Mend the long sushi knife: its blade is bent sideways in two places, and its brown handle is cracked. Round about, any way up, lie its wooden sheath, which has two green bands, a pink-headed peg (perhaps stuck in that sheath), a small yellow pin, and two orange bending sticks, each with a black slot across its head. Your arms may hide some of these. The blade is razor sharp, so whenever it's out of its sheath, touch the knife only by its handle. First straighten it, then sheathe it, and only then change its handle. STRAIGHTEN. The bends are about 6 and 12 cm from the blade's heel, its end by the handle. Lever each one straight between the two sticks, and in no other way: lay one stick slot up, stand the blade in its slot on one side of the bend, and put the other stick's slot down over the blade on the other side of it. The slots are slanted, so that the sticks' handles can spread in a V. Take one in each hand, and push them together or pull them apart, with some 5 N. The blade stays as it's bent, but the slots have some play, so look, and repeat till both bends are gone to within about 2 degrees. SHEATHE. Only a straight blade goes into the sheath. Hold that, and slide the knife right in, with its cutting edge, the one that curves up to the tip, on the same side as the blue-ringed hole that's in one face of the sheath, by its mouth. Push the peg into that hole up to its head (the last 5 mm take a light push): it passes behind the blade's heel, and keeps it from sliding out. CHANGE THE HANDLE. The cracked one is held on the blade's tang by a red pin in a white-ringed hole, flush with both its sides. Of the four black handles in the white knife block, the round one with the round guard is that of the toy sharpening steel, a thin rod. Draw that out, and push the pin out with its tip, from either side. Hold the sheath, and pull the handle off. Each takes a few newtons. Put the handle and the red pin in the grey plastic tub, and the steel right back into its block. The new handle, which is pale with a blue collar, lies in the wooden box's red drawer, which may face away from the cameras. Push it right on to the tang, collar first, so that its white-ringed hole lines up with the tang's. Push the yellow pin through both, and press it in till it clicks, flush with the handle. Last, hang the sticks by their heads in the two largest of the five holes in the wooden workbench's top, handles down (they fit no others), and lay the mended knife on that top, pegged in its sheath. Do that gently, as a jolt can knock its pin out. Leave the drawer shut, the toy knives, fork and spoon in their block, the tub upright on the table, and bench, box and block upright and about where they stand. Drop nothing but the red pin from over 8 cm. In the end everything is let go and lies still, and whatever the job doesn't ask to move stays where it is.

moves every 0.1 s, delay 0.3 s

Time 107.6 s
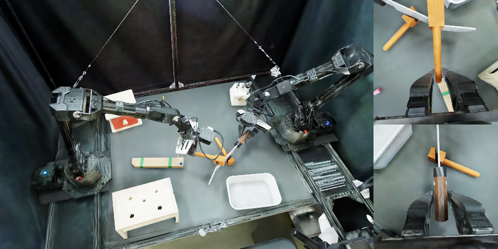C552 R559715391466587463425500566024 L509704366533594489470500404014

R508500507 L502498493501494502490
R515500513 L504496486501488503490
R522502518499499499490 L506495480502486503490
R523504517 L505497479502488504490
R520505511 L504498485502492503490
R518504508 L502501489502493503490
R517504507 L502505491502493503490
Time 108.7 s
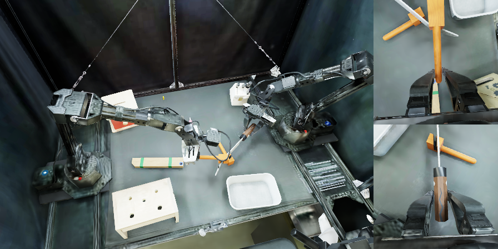C552 R566713399465586462425499567024 L512700360530595500498501400014

R510507500 L501508496
R509510499 L500512496
R509511499 L500513497
R507509498 L500511497
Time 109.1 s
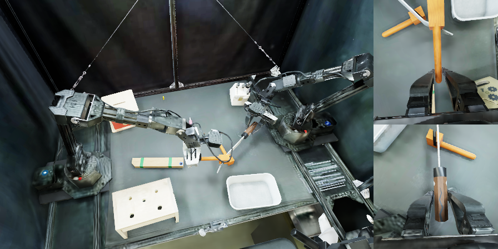C552 R568713401465585462425499567024 L512700358528596502503502400014

R506507498 L499510498
R506505497 L498510497
R506505497 L498510498
R506505497 L498509497
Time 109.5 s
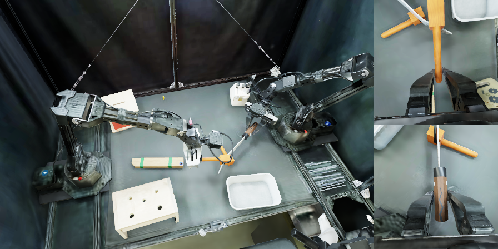C552 R569715402465585462425499566024 L513701358529596503504502400014

R506505497 L498509497
R505504498 L498507498
R503502499 L498505499
L498503500
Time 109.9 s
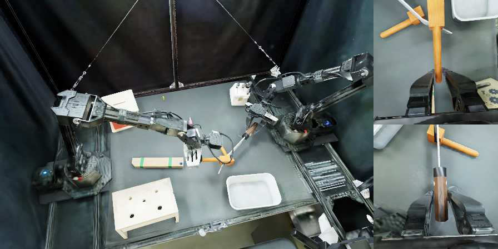C552 R570715402465586462425499566024 L513701358528596503503502400014

L498503500
hold
hold
hold
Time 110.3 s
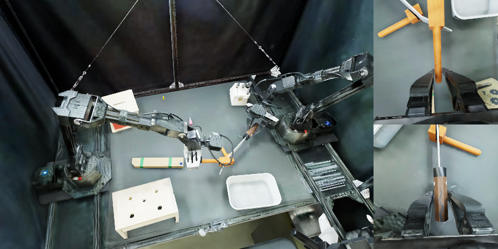C552 R570716401466586461425500566024 L512703357527596503503502400014

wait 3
R500504500 L500502500
R500509500 L499506499
R500508500 L499505499
R500507500 L500504500
R500507499 L500505500500500499490
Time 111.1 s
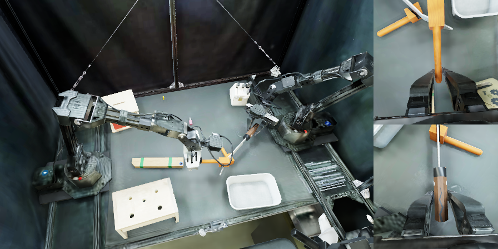C552 R571717401466586461425501566024 L512704357527596503503502400014

R500508500 L500506499
R500508500 L500505500
R501508499 L500505500
R500508499 L499506499
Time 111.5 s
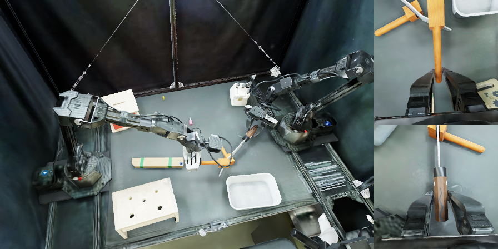C552 R570719401466586461425501566024 L512705357527596503503502400014

R501506499 L499504499
R501503499 L500502499
hold
hold
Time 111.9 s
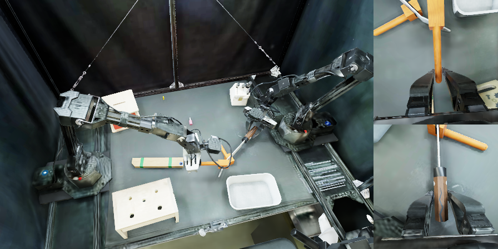C552 R570722401466586461425501566024 L512707357528596503503502400014

hold
L500503500500501499490
L500506501
L499507501
L499507502
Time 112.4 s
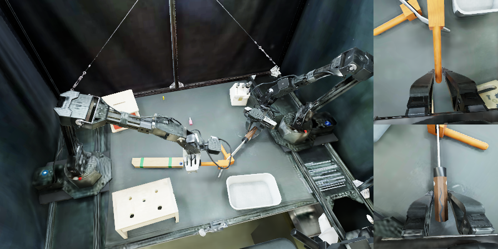C552 R570722401466586461425501566024 L512708357528596503503502400014

L500508502
L500508501
L500510502
L500511501
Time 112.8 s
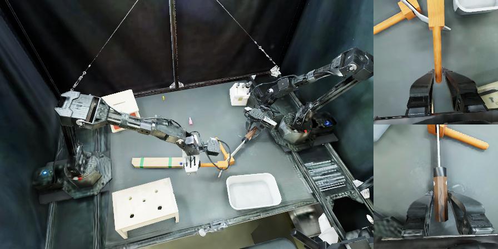C552 R570723401466586461425501566024 L512710357529596503503502400014

L500508502
L500507502
L500507502
L500507503
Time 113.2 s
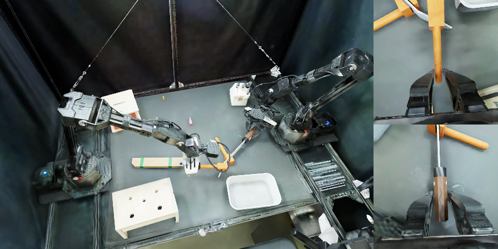C552 R570723401466586461425501566024 L512713357529596503503502400014

L500507502
L500507502
L500508502
L500506502
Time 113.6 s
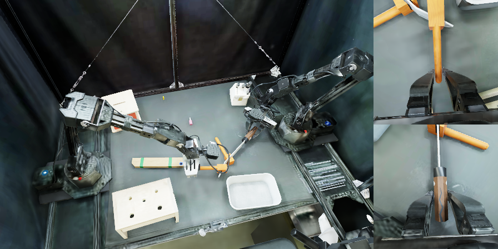C552 R571723401466586461425501566024 L512716357529596503503502400014

L500502502
L499500502
L500500502
L499500502
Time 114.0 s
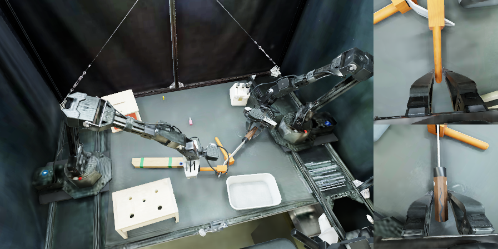C552 R571723401466586461425501566024 L512719357529596503503502400014

L500499502
hold
hold
hold
R500500500500500500517
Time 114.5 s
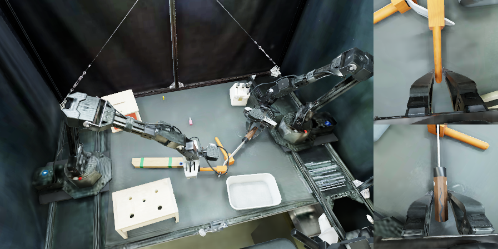C552 R571723401466586461425501566024 L512719357529596503502502400014

R500500500500500500517
R500500500500500500513
hold
hold
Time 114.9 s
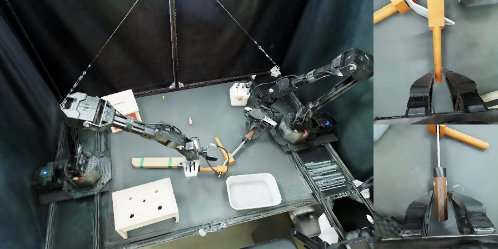C552 R571723401466586461425501566027 L512719357529596503502502400014

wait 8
R500483504499497500500
R500465507498495500500
R489466507497489501500
R479476504496484502500
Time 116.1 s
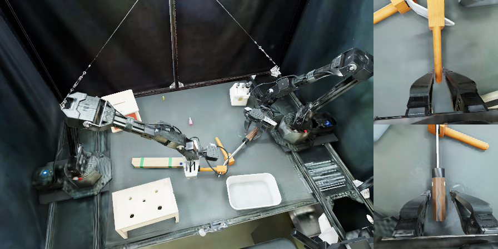C552 R571722401467586460424501565040 L512719357529596503502502400014

R473485500494480502500
R471489497494479502500
R470491497494479502500
R470491497494479502500
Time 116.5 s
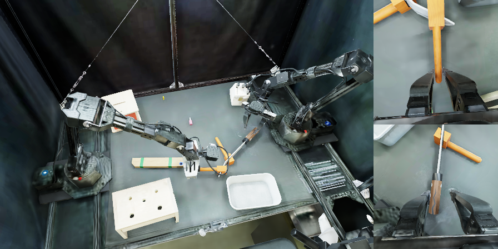C552 R568713402473583452415503553040 L512719357529596503502502400014

R470494497494479502500
R470496497494479503500
R469500497494479503496
R470503498494479503500
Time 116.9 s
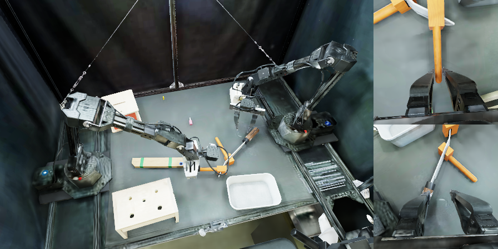C552 R560711400485579441406506532040 L512719357529596503502502400014

R470507499494479503500
R470510499494479503500
R472513499494480502495
R475511499495482502495
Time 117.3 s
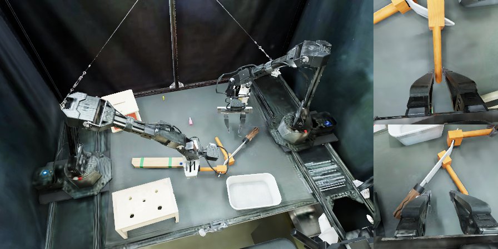C552 R550712398500574433400505506037 L512719357529596503502502400014

R479509499496486503500
R485503500498491503500
R488501501499493502500
R488501501499493502500
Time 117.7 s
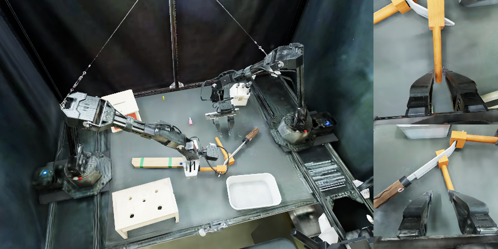C552 R541718397517568429402503480032 L512719357529596503502502400014

R488501500499493503500
R488500500499494503500
R489499500499495502500
R489498500499495502500
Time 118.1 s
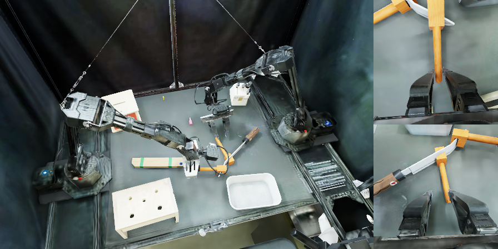C552 R538721397523567429404502472032 L512719357529596503502502400014

R490499500499495503500
R491499500499495503500
R492496501500497503500
R494495500
